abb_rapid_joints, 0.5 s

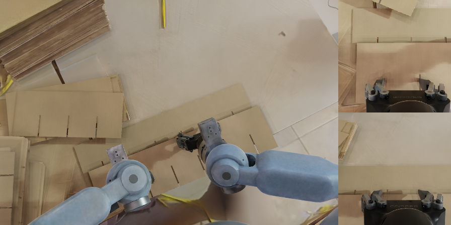R joints -53 48 -19 115 81 -22 68, 408 -178 34, 56 -6 -83, -11 -99 0, 79. L joints 0 -58 69 -106 -134 11 -72, 347 44 21, 14 -2 -99, -10 -99 0, 74. Camera 122 49 1292, 27 -14 -95, -47 -88 0
T_ROB_R: MoveAbsJ [-52.6,47.8,-19.3,115.1,80.9,-22.2,67.6], vmax, fine, tool0;
T_ROB_R: g_MoveTo 78.6;
T_ROB_L: MoveAbsJ [-0.1,-58.4,68.9,-105.7,-134.1,11.1,-72.0], vmax, fine, tool0;
T_ROB_L: g_MoveTo 74.0;

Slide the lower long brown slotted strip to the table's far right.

T_ROB_R: MoveAbsJ [-51.6,46.9,-21.4,113.9,80.9,-20.1,66.3], vmax, fine, tool0;
T_ROB_R: g_MoveTo 77.5;
T_ROB_L: MoveAbsJ [-1.7,-57.5,72.3,-109.0,-134.1,7.5,-71.4], vmax, fine, tool0;
T_ROB_L: g_MoveTo 64.8;
